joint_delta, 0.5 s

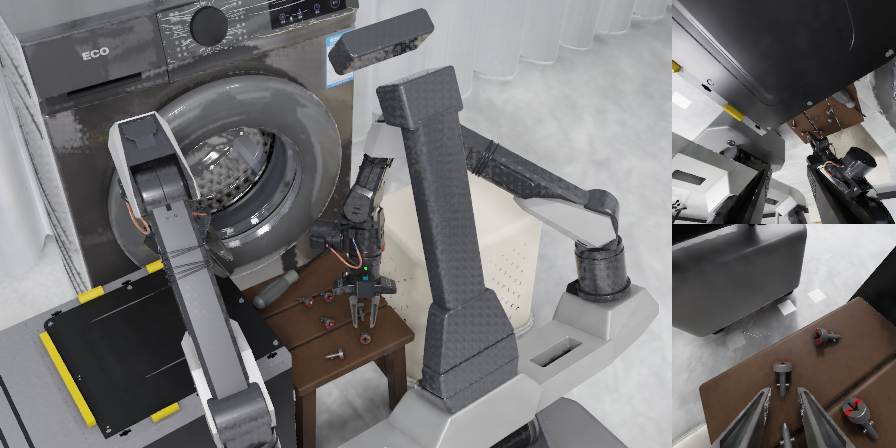R joints 39 143 -83 19 7 -110, 238 -46 282, -31 20 -93, 55 84 0, 21. L joints -11 112 -93 68 -28 -57, 297 197 527, -37 -46 -81, 79 -62 -1, 28. Camera -581 575 1467, 61 -42 -67, -56 -83 0

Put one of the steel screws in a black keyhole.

R505520506477503506491 L504501500502500500499
